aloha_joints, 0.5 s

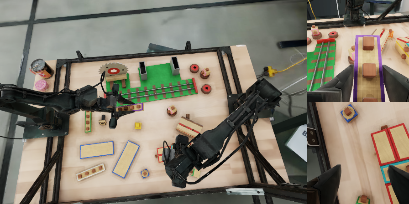R joints 34 112 95 -53 6 49, -239 -84 136, -10 33 -94, 96 -23 -19, 53. L joints 4 78 27 31 6 6, 0 67 164, -7 -94 -32, -99 9 -6, 31. Camera -261 -15 890, 36 -2 -93, -9 -100 -2
[0.071, 1.363, 0.478, 0.541, 0.113, 0.113, 0.39, 0.599, 1.950, 1.654, -0.932, 0.103, 0.854, 0.66]

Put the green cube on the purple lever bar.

[0.071, 1.363, 0.478, 0.541, 0.113, 0.113, 0.00, 0.797, 2.078, 1.745, -1.248, -0.009, 1.202, 0.66]
